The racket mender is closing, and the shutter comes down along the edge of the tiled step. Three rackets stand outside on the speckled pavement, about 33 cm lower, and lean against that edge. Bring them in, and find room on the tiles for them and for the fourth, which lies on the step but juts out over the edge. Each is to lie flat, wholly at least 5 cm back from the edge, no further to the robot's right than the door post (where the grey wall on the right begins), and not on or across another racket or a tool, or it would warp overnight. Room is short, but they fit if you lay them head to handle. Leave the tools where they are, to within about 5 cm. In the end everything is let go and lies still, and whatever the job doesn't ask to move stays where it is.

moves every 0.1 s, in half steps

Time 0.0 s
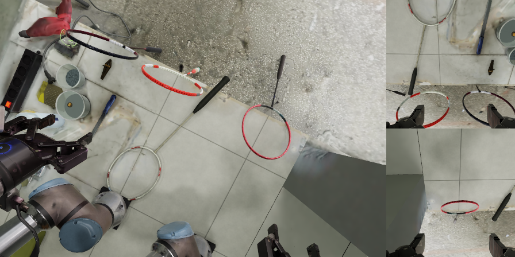C594 R548608190519588543411496546087 L431609246521589541410501544087

R485520513498502501460
R469538523495504504460
R447566540491506505460
R430586553488508508490
R413608567486510508474
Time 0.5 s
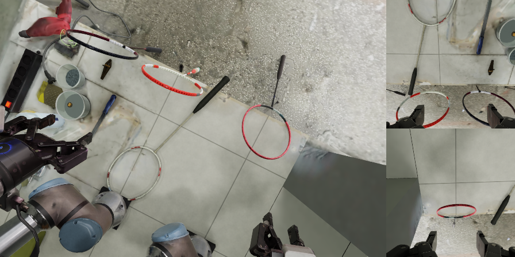C594 R543615194518590540412496548052 L431609246521589541410501544087

R401622576484512511489
R389636586482512511500
R382644590481514512500
R375652594479514512500
R372656597479516512500
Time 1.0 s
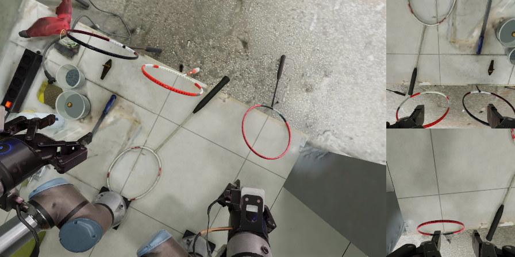C594 R526635207514594530416495554046 L431609246521589541410501544087

R368660598479516512500
R368662598479516512500
R366664599477516513500
R366666599477516513500
R367666596477516513500
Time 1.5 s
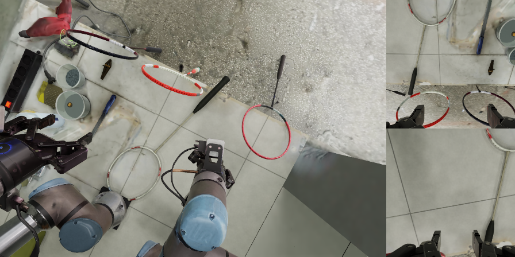C594 R509657221510598519421496561046 L431609246521589541410501544087

R371664595479516512500
R376658592481514512500
R382654588480514510500
R392644581482512509500
R401636574484510509500
